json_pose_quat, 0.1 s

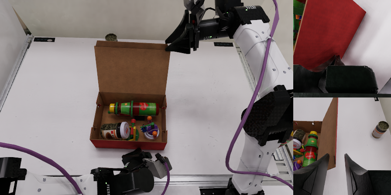R 444 -90 290, 5 97 -24, 100 -4 3, 30. L 165 1 39, 73 -46 -51, -68 -40 -61, 3. Camera -1 5 702, 51 -4 -86, -2 -100 4
{"right": {"position": [0.444, -0.090, 0.290], "rotation": [0.417, -0.560, -0.553, -0.454], "gripper": 0.030}, "left": {"position": [0.165, 0.001, 0.039], "rotation": [0.054, -0.677, 0.543, -0.493], "gripper": 0.003}}

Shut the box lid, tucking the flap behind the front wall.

{"right": {"position": [0.440, -0.090, 0.294], "rotation": [0.406, -0.566, -0.556, -0.454]}, "left": {"gripper": 0.002}}
